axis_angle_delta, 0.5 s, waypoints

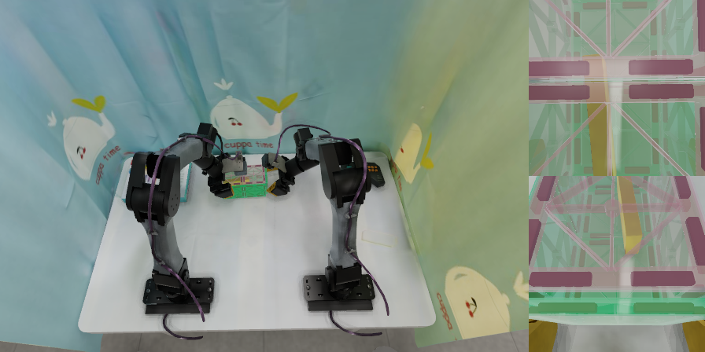R 361 -37 34, -5 79 -61, 100 6 -1, 79. L 350 92 48, 3 -45 -89, -100 -5 -1, 86. Camera -197 -25 925, 54 0 -84, -2 -100 -1

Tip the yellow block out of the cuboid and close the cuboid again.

right position: -0.3 0.0 0.1; rotation: -0.08 0.99 -0.10 1.2; gripper: 6.8
left position: 0.1 0.0 0.0; rotation: 0.44 0.29 0.85 0.3; gripper: 8.1
